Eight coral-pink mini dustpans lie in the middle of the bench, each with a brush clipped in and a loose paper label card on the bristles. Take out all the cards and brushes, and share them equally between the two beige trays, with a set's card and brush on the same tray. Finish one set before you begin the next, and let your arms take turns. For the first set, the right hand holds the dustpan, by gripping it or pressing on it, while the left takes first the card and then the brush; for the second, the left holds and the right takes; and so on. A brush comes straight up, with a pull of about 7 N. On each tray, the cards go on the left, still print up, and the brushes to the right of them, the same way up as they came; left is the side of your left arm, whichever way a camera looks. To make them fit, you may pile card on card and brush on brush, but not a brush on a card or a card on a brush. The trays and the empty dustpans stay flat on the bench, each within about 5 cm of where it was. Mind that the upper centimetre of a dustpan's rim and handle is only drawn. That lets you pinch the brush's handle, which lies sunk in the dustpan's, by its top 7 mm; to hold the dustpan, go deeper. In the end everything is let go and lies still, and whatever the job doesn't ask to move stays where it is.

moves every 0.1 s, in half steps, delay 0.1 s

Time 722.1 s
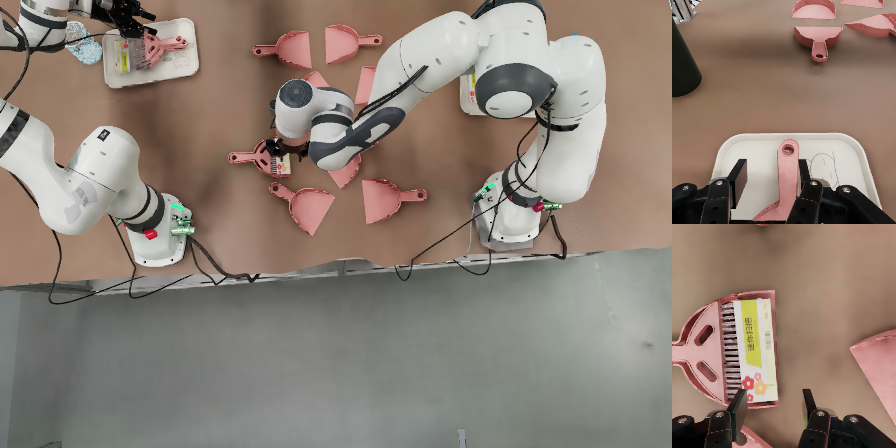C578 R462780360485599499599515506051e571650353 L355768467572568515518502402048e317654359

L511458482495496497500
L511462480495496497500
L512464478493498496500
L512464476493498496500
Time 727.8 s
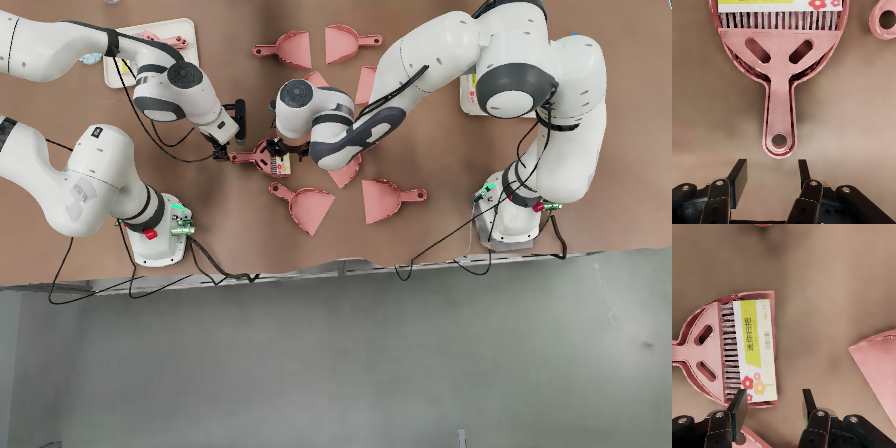C578 R463780360485599499599515506051e572650353 L414781366497600494508495400048e314654355

L517490498510504494500e488510497
L515490500508504494500
L514492502506504493500
L514492502506504493500
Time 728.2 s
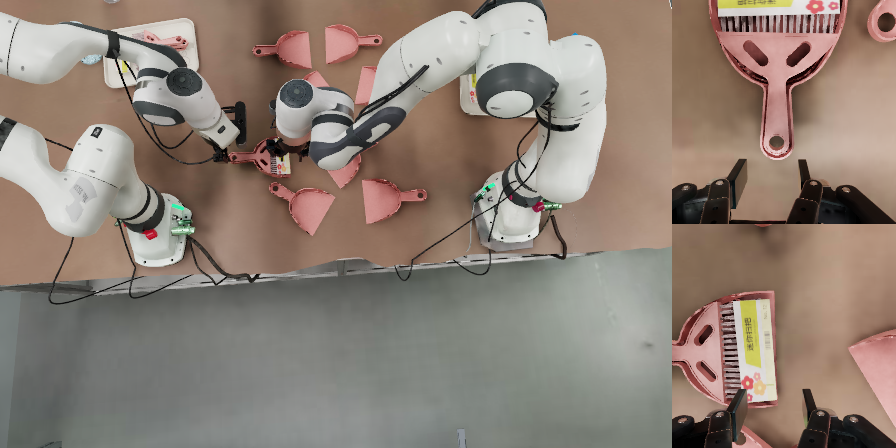C578 R463780360485599499599515506051e572650353 L414781365498600497508498400048e313654354

L514492502505504495500
L515492500505504495500
L511496499
L506498500
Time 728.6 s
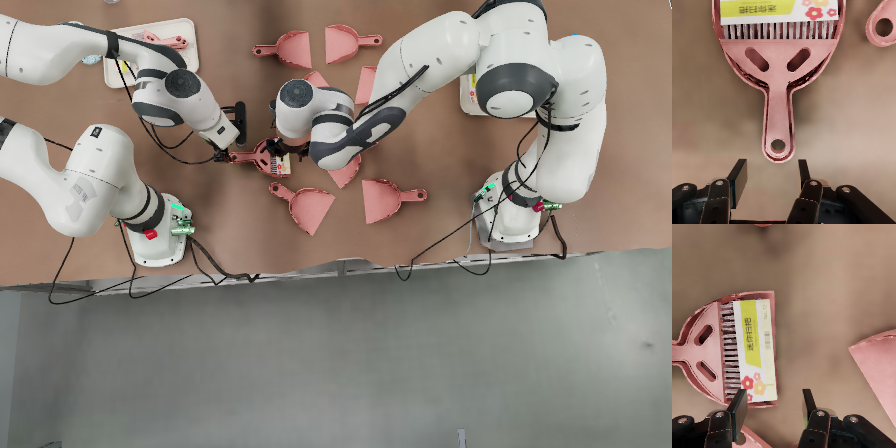C578 R463780360485599499599515506051e572650353 L415780366499600500507500400048e312655354

hold
hold
hold
R487502511500496500500 L500518500
R476506523500494500500 L499534498500498500500
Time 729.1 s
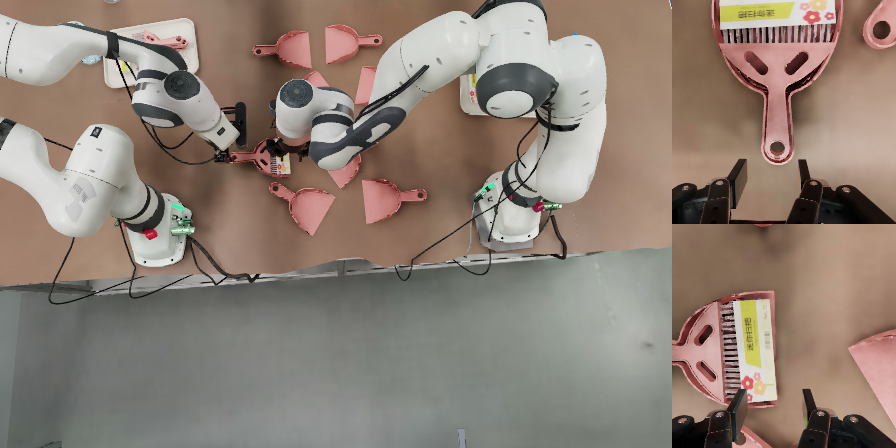C578 R463780360485599499599515506051e572650354 L416780365500600501506501400048e312655355

R465516532500492500500 L500550494
R456526536498490500500 L500558492
R454536534498490500500 L501554496
R461542525499490498500 L501546502
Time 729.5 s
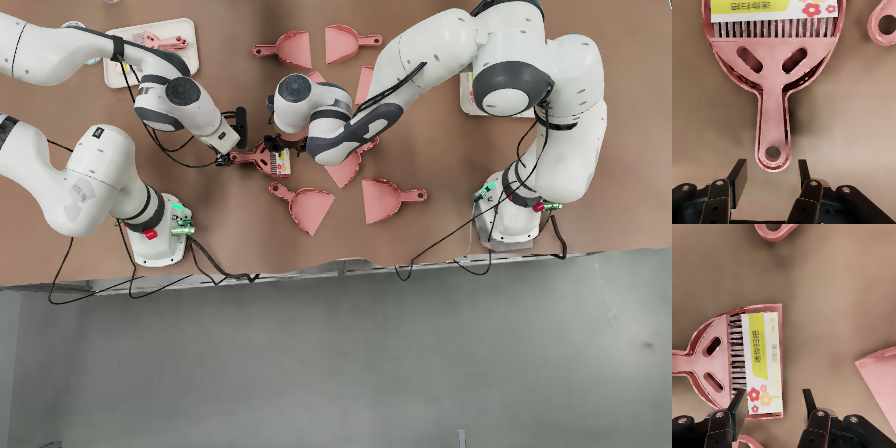C578 R460780364484599500598516508051e570652355 L416786363501600500507500400048e314656358

R467542514499492498500 L501538511e547486535
R473538508499494498500 L502530515e540488529
R476534504499494498500 L502526515
R478530505498494500500 L503522513
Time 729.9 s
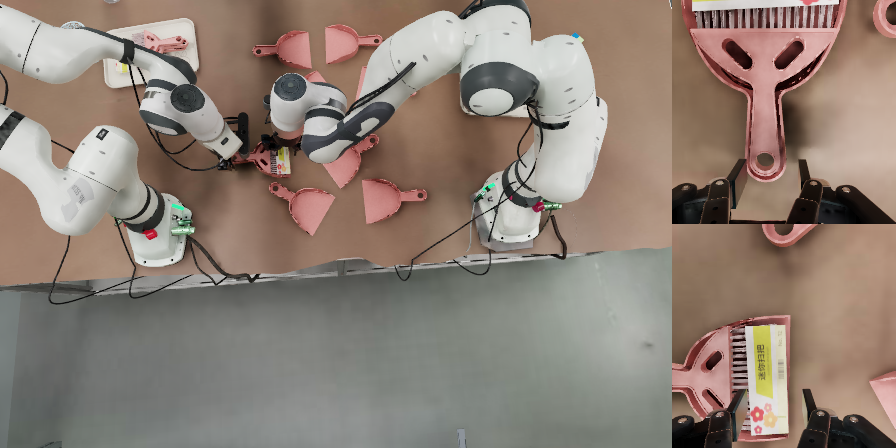C578 R458785366484599499598516509051e567656357 L415790363500600500507500400048e317656362

R480526505 L503520511
R480526505 L501522511
R482526506 L501522511
R481520503 L501518511
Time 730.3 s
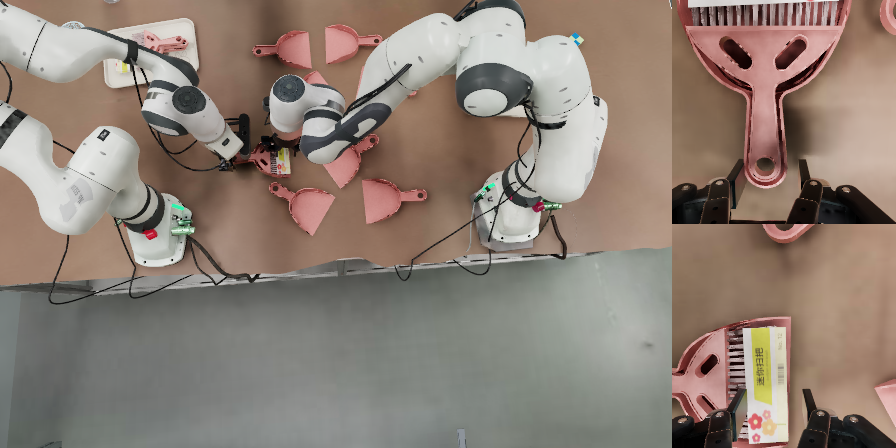C578 R457788366485599498598515510051e566658358 L416792363500600500507500400048e319657364

R481516503 L501514511
R481512503 L501510511
R481510503 L501508511
R483510504 L501508511
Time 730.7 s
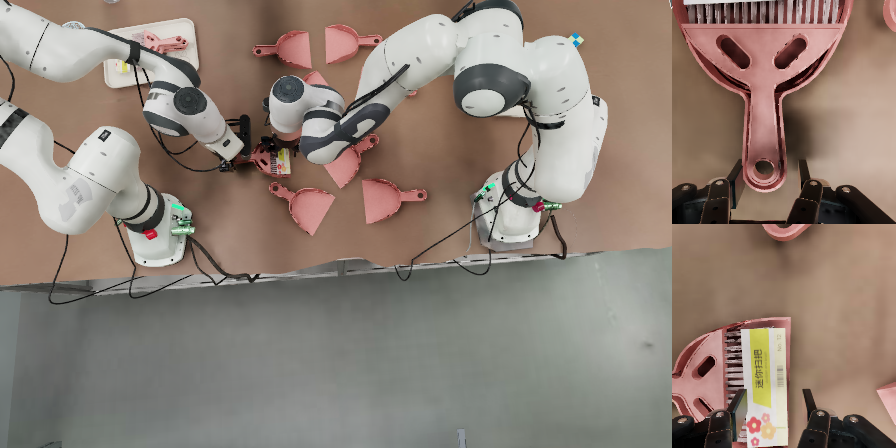C578 R457788367485599498598515510051e565659358 L416793363500600500507500400048e320657366

R485510502 L501508511
R489510501 L499508510
R494506500 L498506508
R496502499 L499502506
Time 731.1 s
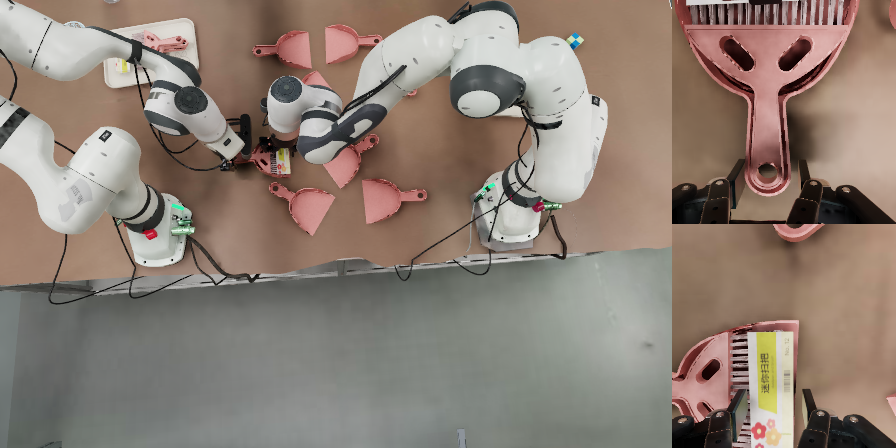C578 R455790367485599498598516512051e564660358 L416794364500600500507500400048e321656366

hold
R500496498
R502496499
R503498497 L501498496
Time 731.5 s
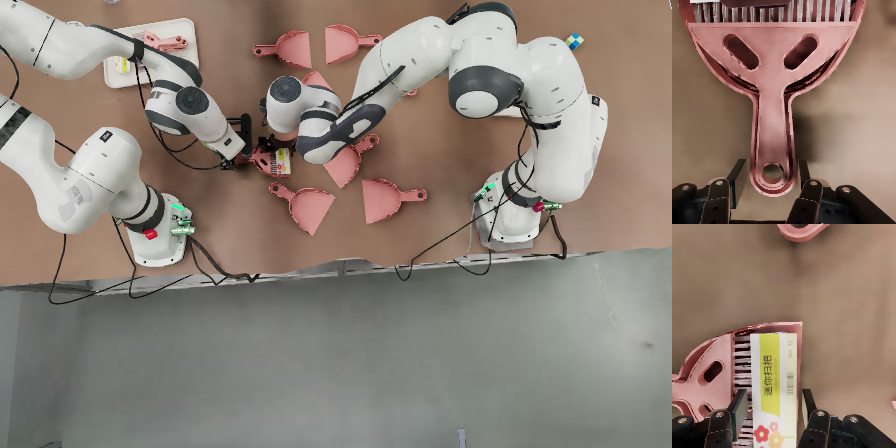C578 R455790367484599498598516512051e564661359 L416794365500600501507501400048e323655366

R503498497 L501498496
R503498497 L501498496
R502498499 L501498496
R504498499 L501498496
R504498499 L501498496
R502504499 L501498496
R502510499 L501498496
R502516499 L501498496
R502516499 L501498496
R502520499 L501500496498498500460
R500520500 L499500496498500500460
R500518500 L499500496498500500460
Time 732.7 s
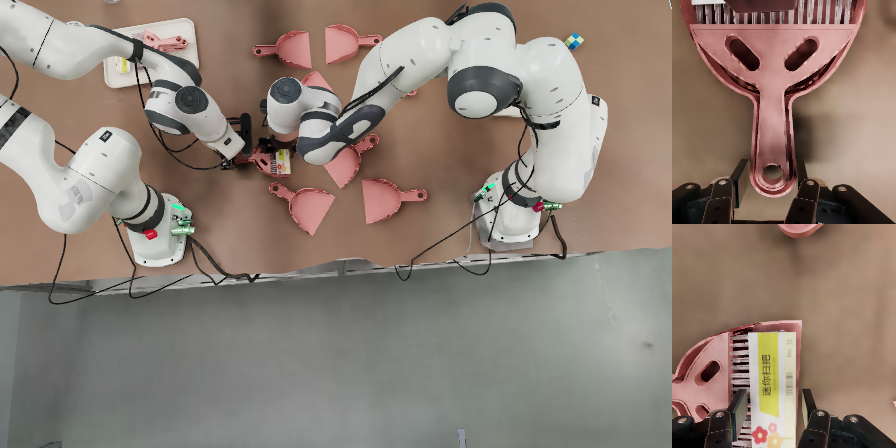C578 R455791367484599498598516512051e564661359 L416794365500600501507501400039e323655366

R500514500 L497500497500500502466
R500510502 L499500498500500502476
R500508502 L498500500500500502476
R500508502 L498500500500500502476
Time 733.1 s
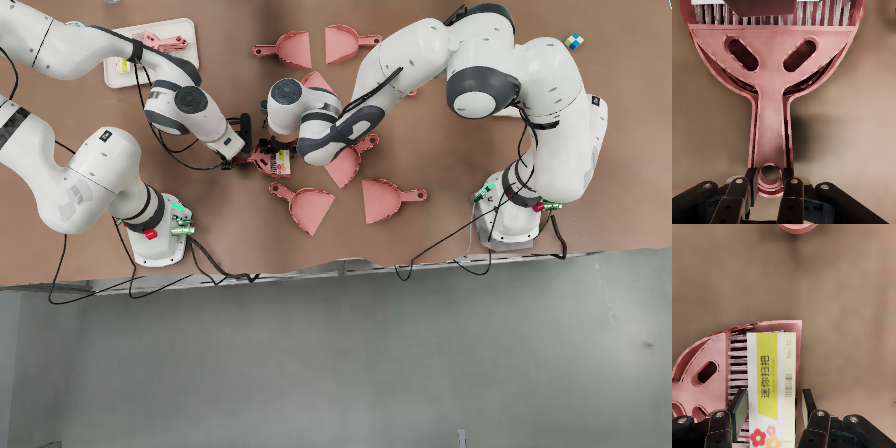C578 R455792367484599497598516512051e563662359 L416794365501600500508500400024e322655366

R500508502
R500508502
R500508502
R500508502
R500506502
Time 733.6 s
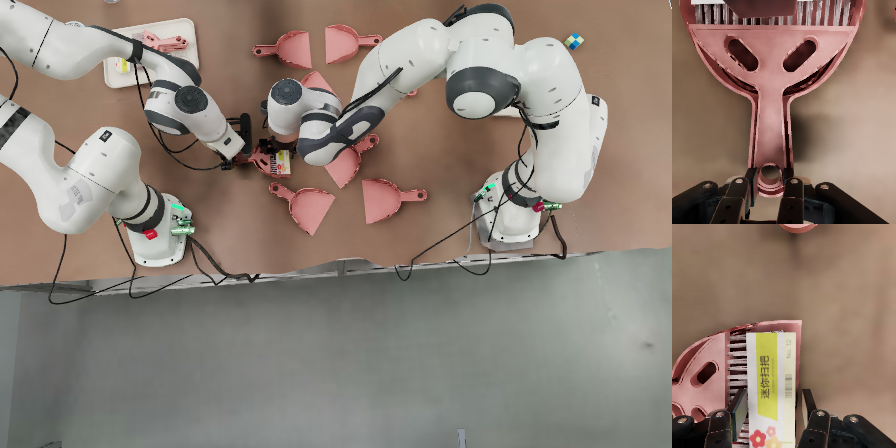C578 R455792367484599498598516512051e563662359 L416794365501600500508500400024e322655366

R501506502
R501506502
R501506502
R501506502
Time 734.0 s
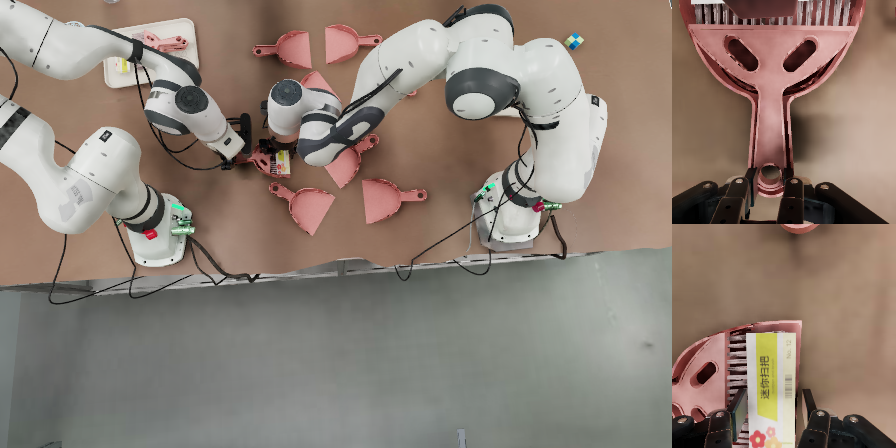C578 R455793367484599498598516512051e563662359 L416794365500600500508500400024e322655366

R502504500
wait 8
R500500500500500498460
R500500500500500498460
R500500500500500498460
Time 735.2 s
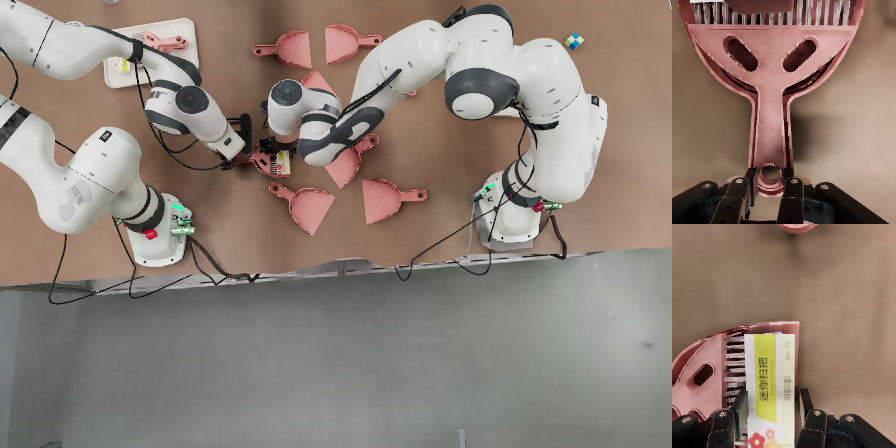C578 R455793367484599498598516512039e563662359 L416794365500600500508500400024e322655366

R502500499500500498460
R502498499500500498461
R502498499500500498461
R502478499
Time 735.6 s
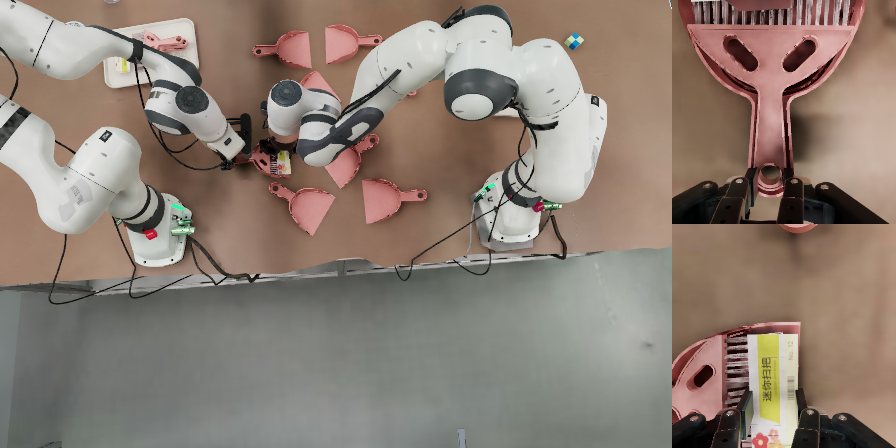C578 R455793367484599498598516512039e563662358 L416794365500600500508500400024e322655366

R502460500
R510432502
R517408506
R540400514
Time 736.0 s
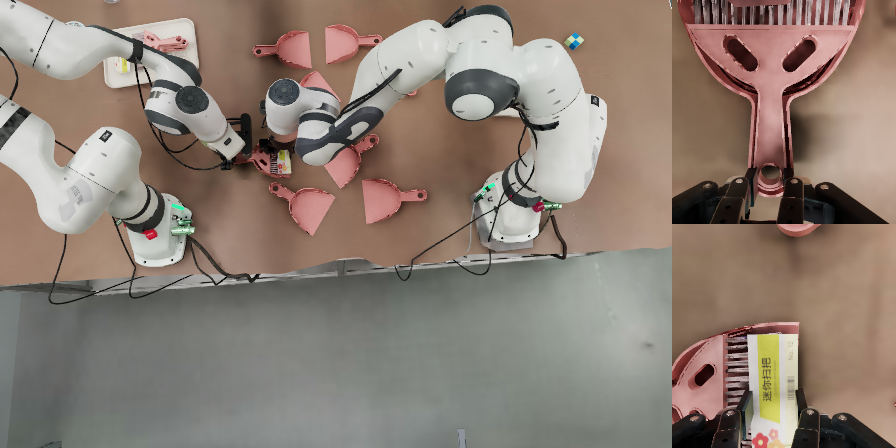C578 R455791367486599498598514512039e563661358 L416794365500600500507500400024e322655366

R565402521498502500490
R593424526
R610444528
R617460526496500499490
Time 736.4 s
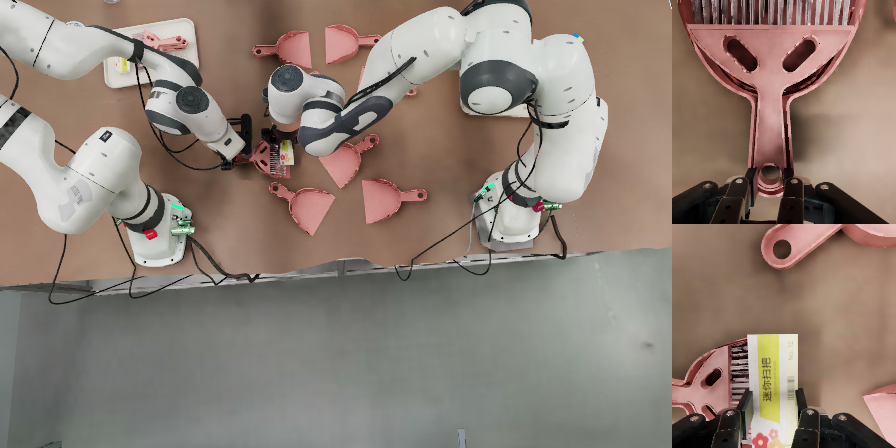C578 R460783372487599500599513510039e569655358 L416794365500600500507500400024e323655366

R617468526
R612468522
R608468523499498506490
R608466523
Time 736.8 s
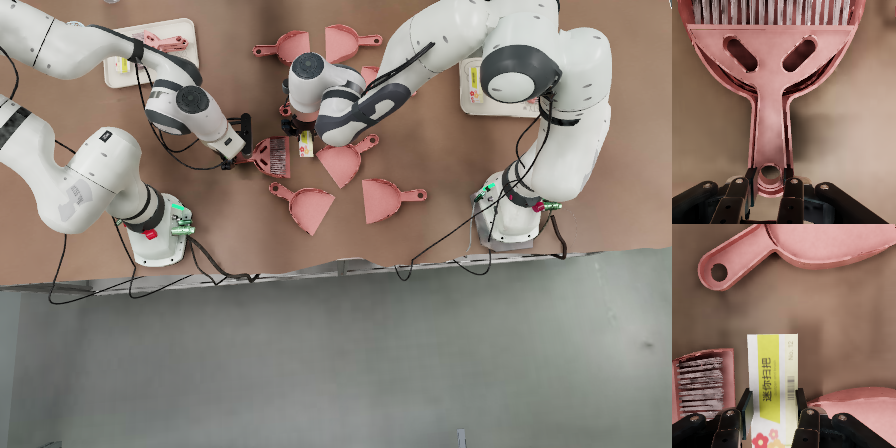C578 R475782377490600499599510508039e576648359 L416794365500600500507500400024e323655366

R607466525500498506490
R605466525500498506490
R605466525
R603468524500498506490
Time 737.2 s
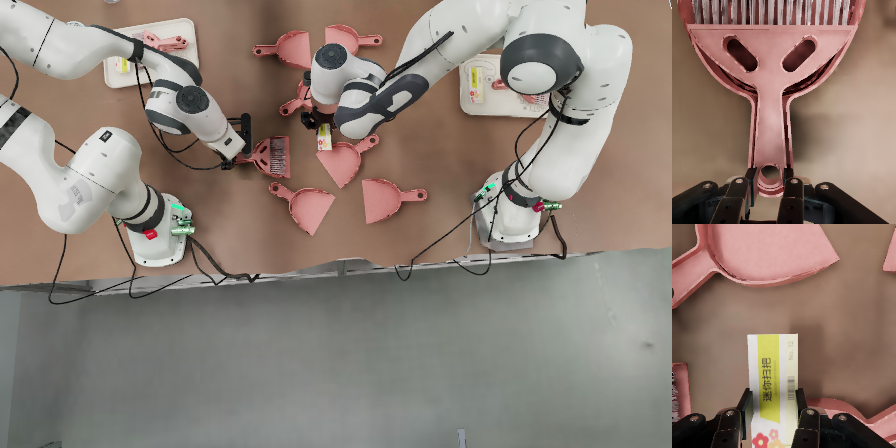C578 R491782383492600498599508506039e584642360 L416794365500600500507500400024e323655366

R605468527500500506490
R603470526500500506490
R602470528502498507490
R602470528502498507490
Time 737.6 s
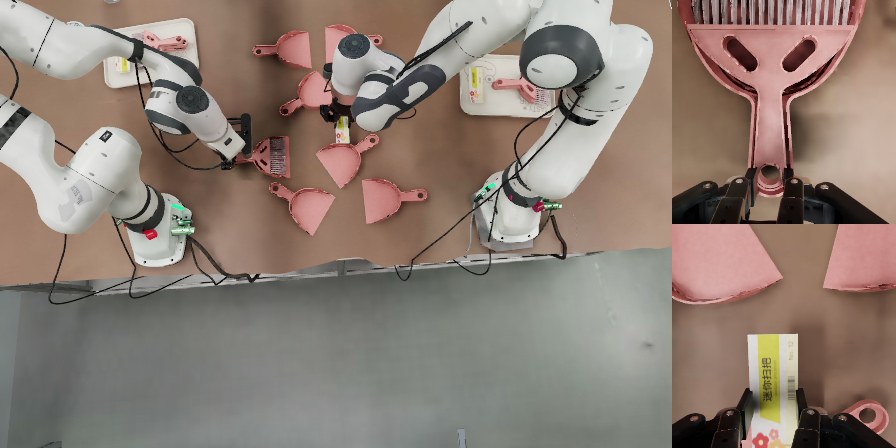C578 R503782388493600498600507505039e590638359 L416794365500600500507500400024e323655366

R602472528502498507490
R602472528504498507490
R602472530504498507490
R602472530505500505490
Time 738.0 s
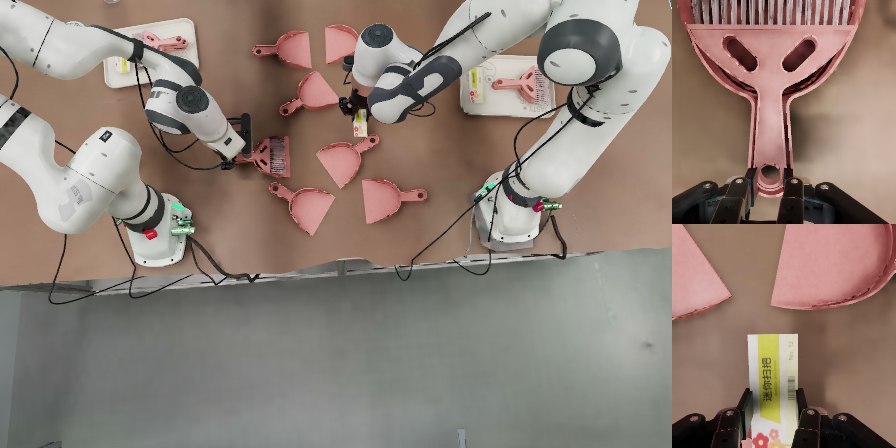C578 R516781393494600497600506504039e597635358 L416794365500600500508500400024e323655366

R601472532505500505490
R601474534507500506490
R603474535507498506490
R603476535507498506490
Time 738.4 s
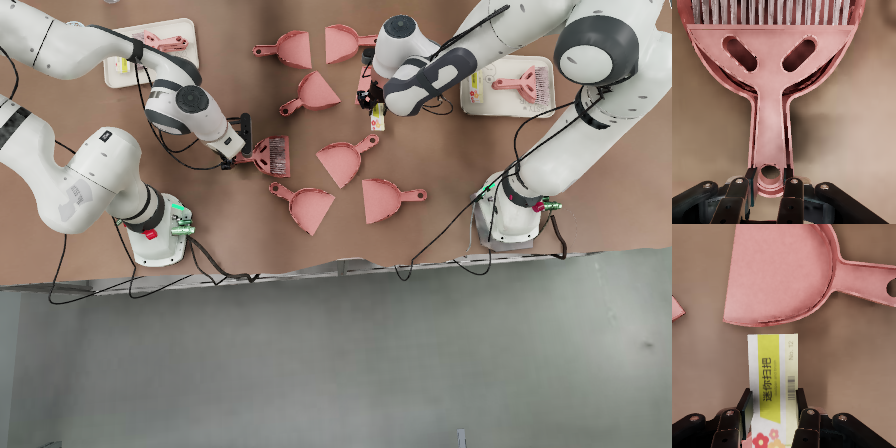C578 R531781399496600496600504502039e604632356 L416794365500600500508500400024e322655366

R602476536507500506490
R602476536507500506490 Le493508502
R602478536507500504490 Le493508502
R602478536507498504490
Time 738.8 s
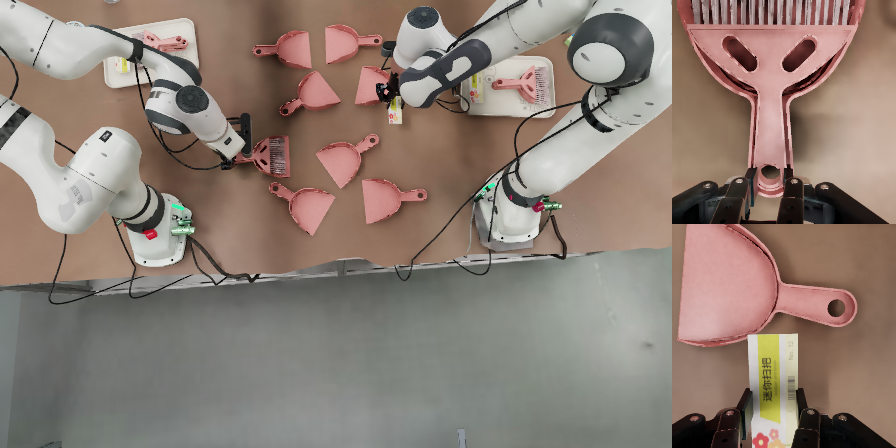C578 R545780404497600496600503500039e609630354 L416794365500600500508500400024e322655366

R602478536507498504490
R600478536507498504490
R600480536507500504490
R601480534507500504490
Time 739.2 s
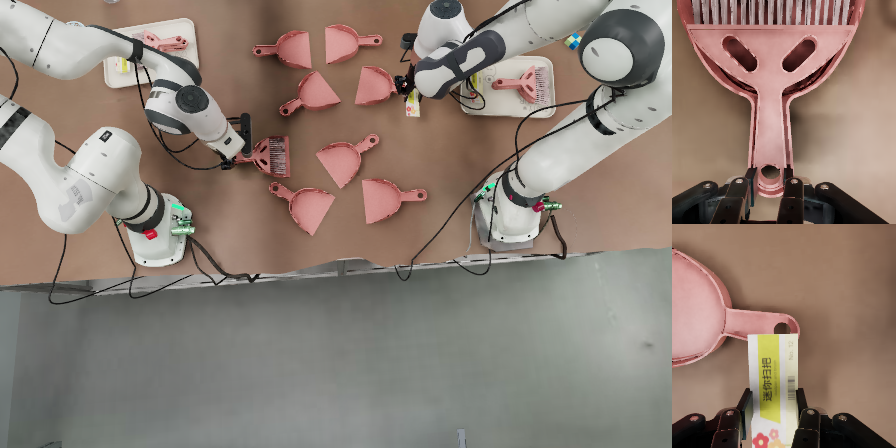C578 R557780409498600496600502500039e613629353 L416794365500600500508500400024e322656366

R601480534507500504490
R601480534507498504490
R601480534508498502490
R601482532508498502490
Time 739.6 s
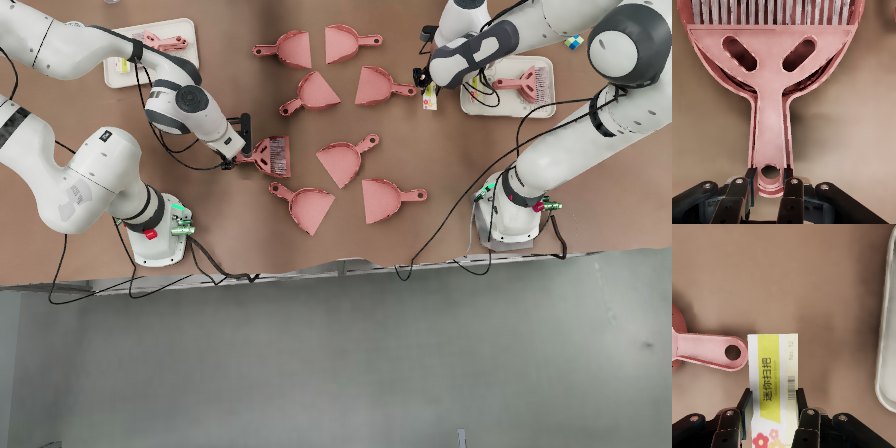C578 R572780416498600496600502497039e617628352 L416794365500600500508500400024e322656366

R601482532508498500490
R603482533508496500490
R603482533508496500490
R603482533508496500490
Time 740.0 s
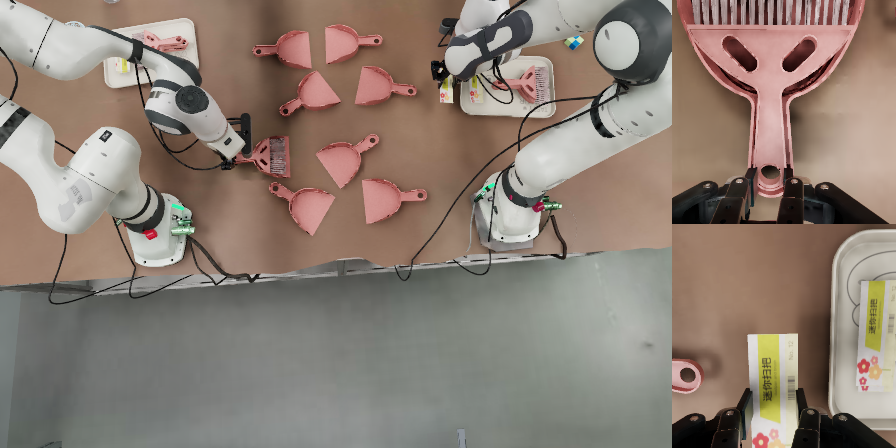C578 R584780421498600496600502495039e620628352 L416794365500600500508500400024e321656366

R603482533509496498490
R602482530507496498490
R600482530507496498490
R594496528506496500490
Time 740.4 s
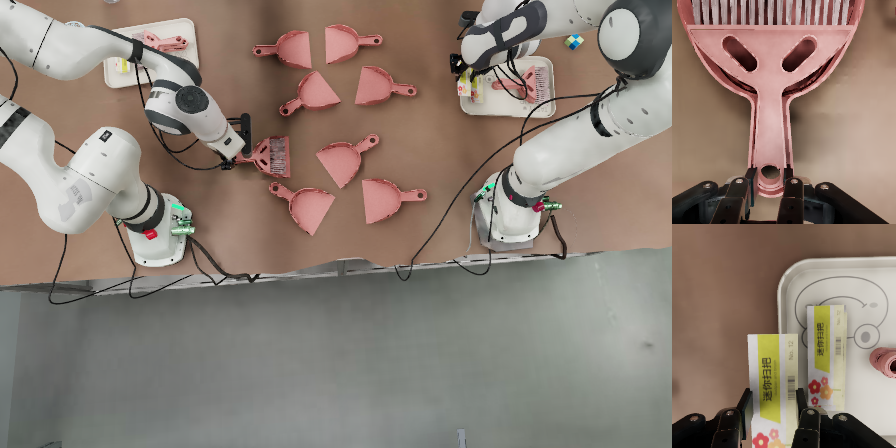C578 R598780426499600497600500494039e623627353 L416794365500600500508500400024e321656366

R588510529506496500490
R562532522506494500490
R539552518506494500490
R517556513506494500490
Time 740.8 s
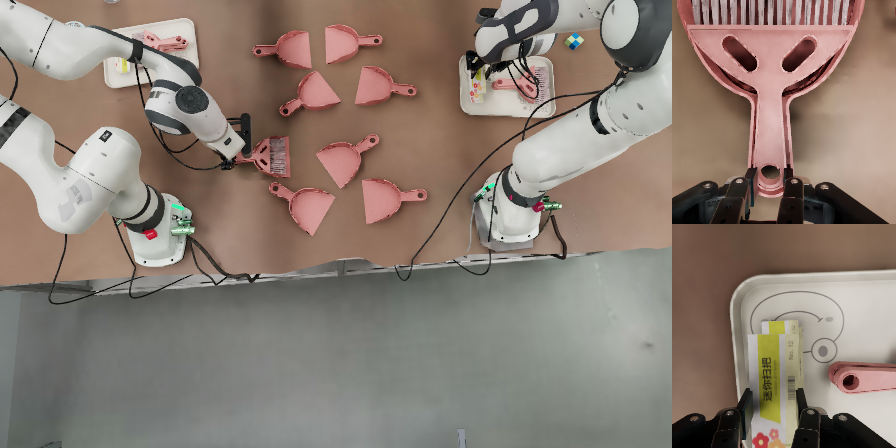C578 R610782429500600497600500493039e624628356 L416794365500600500508500400024e321656366

R508552510506494500490
R503532511506494501490
R498514514506496501490
R497500514507496504490
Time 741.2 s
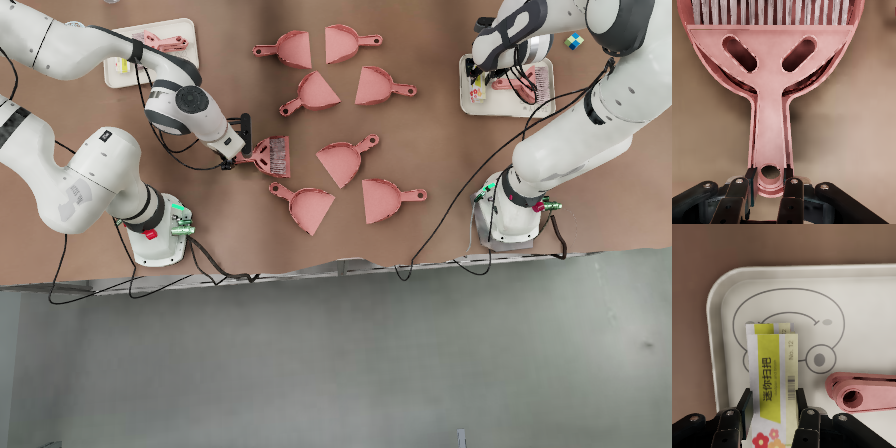C578 R612790429502600496600498494039e622630363 L416794365500600500508500400024e321656366

R495494513507496504490
R495492511509496504514
R496492509507496504511
R497492505505498503511
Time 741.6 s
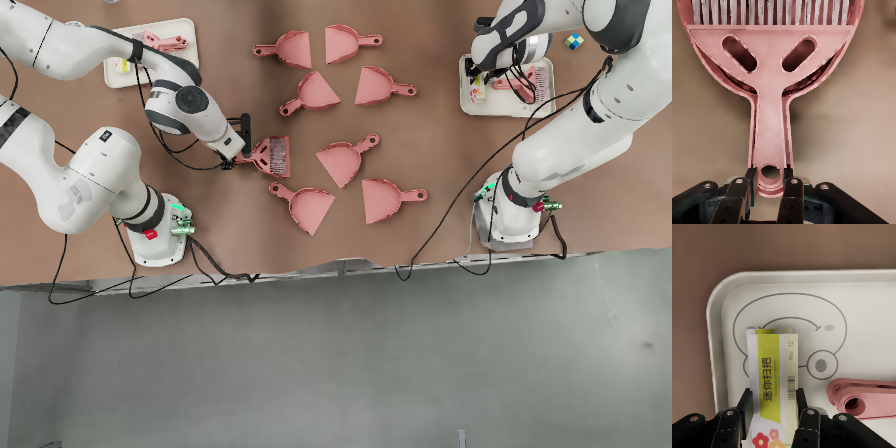C578 R611790430501600498600499495042e622631365 L416794365500600500508500400024e321656366

R500494500
R503496497
R503496495
R501496494
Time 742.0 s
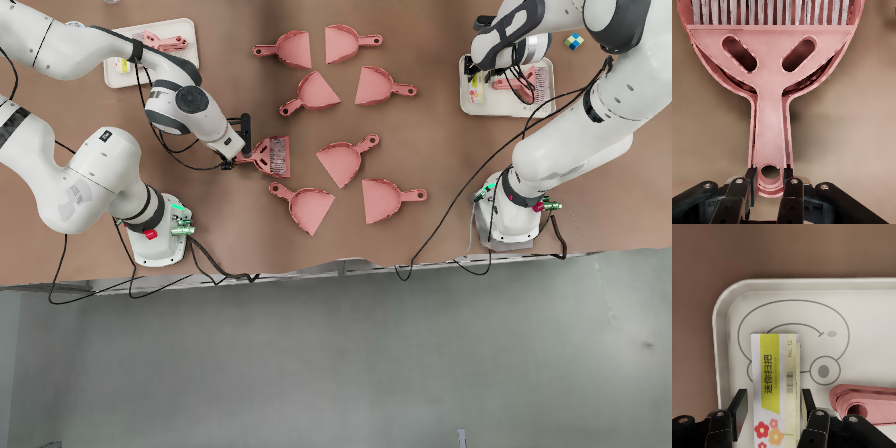C578 R611790431500600499600500495050e622631365 L416794365500600500508500400024e321656366

R499494496
R499494498
R498494500
hold
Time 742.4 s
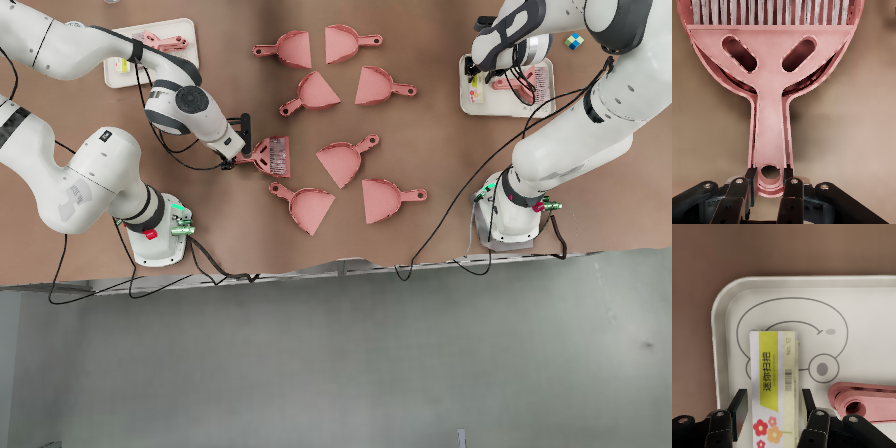C578 R611790430500600500600500495050e622630364 L416794365500600500508500400024e321656366

R500468500
R500442498
R501444496
R503434495
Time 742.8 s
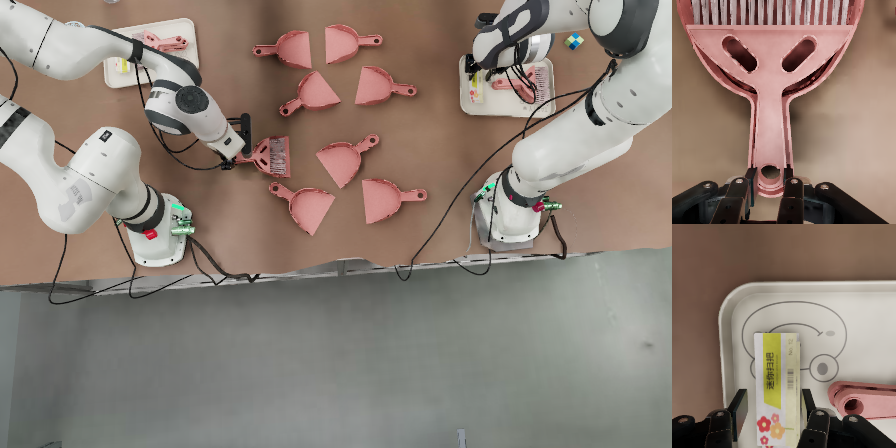C578 R610786431499600501600501495050e623629361 L416794365500600500508500400024e321656366

R506436491
R509440490
R511446490
R511458490497500495500
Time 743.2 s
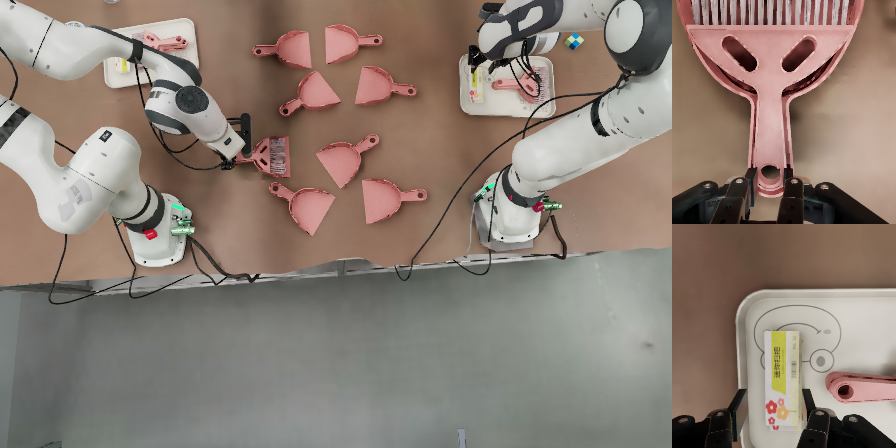C578 R610777432498600501600502496050e626627351 L416794365500600500508500400024e321656366

R513466491497502495500
R513474491498502493500
R512476493496502493500
R510478492496502493500
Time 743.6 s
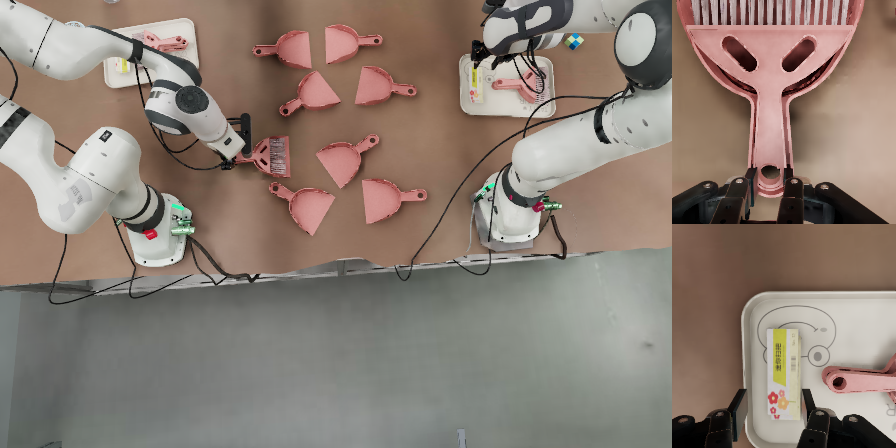C578 R610772431497600502600503496050e628626345 L416794365500600500508500400024e321656366

R510478494495502495500
R509478496495502495500
R511484497495502495500
R511488497496502493500
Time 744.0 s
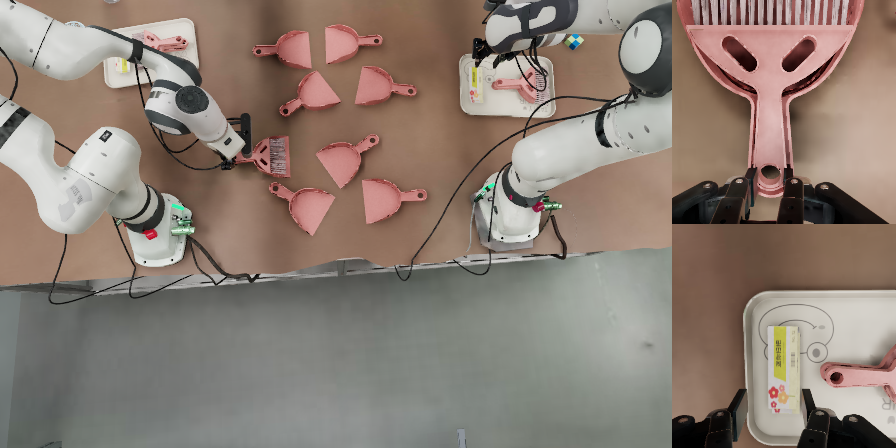C578 R610769431497600502600503496050e629626342 L416794365500600500508500400024e321656366

R511494499496502493500
R511496499496502493500
R511498499496502493500
R511498499496502493500
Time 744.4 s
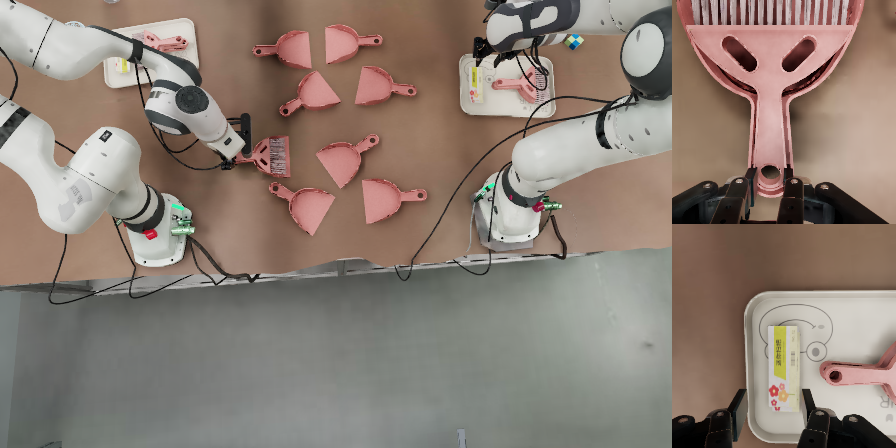C578 R610768430497600501600503496050e629626341 L416794365500600500508500400024e321656366

R508498500497500495500
R503498503
R501498504
hold
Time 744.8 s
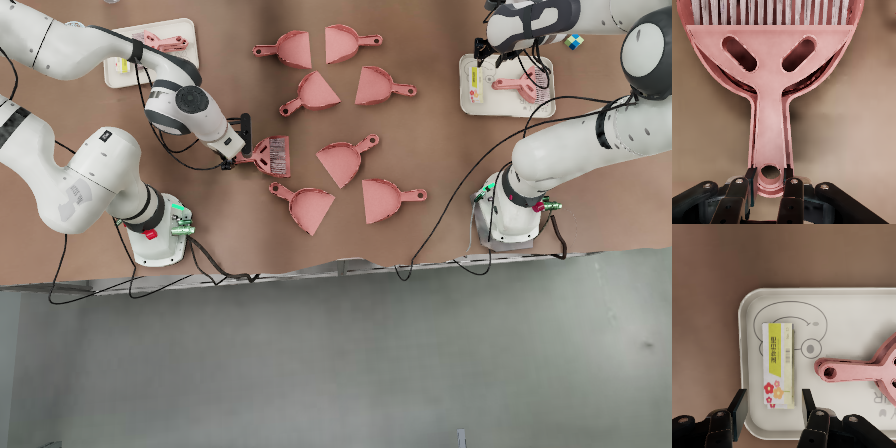C578 R611768430500600500600500496050e629626341 L416794365500600500508500400024e321656366

hold
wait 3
R498502501e499500506
R488502507502504500500e496500509
R473502516502508500500e492500516
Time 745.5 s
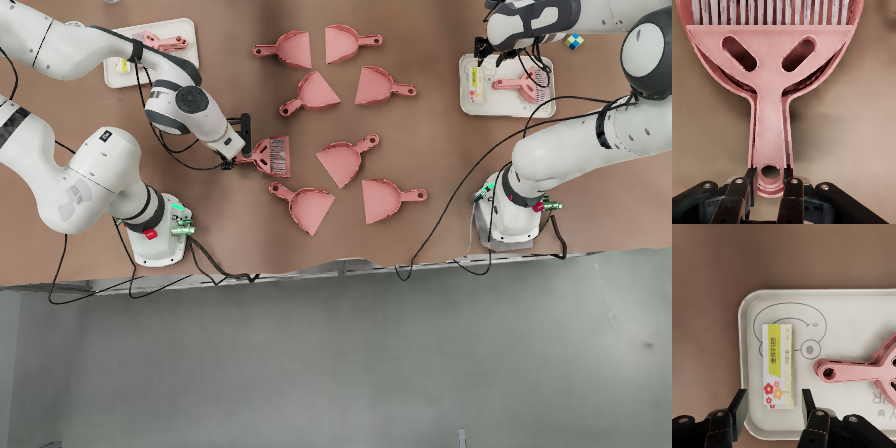C578 R611768430500600500600500496050e629626341 L416794365500600500508500400024e321656366

R454502527506512501500e487502526
R432502540507516504500e482504537
R409504549509518506500e475504549
R388508558510522509500e468506560
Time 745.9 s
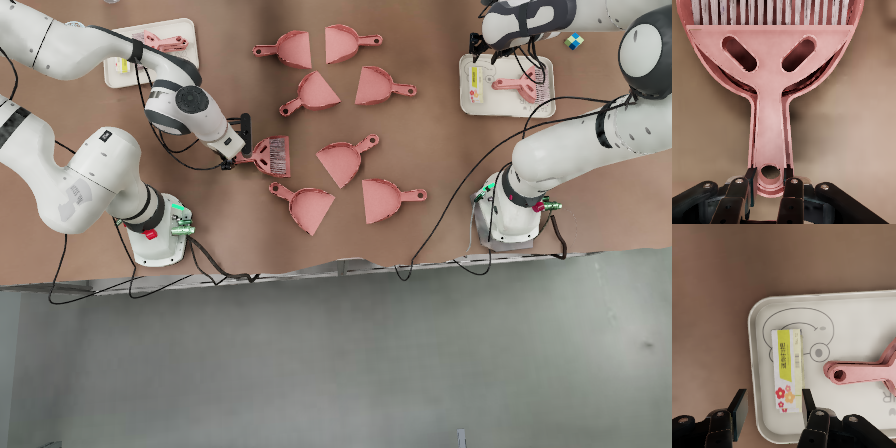C578 R606767433500600502599500490050e628626343 L416794365500600500508500400024e321656366

R365512560512528511500e460510566
R344514559513532516500e453512573
R325516554512534519500e446516575
R307518546509536521500e439520575
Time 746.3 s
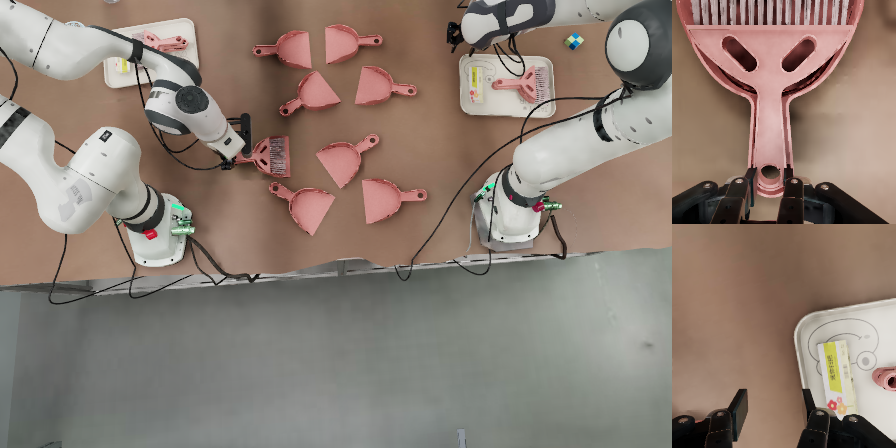C578 R588766440498600508597504478050e623627349 L416794365500600500508500400024e321656366

R293520536508540525500e433524576
R275522523505542528500e425530574
R263524507502544532500e416534569
R255526491499544535500e409540564
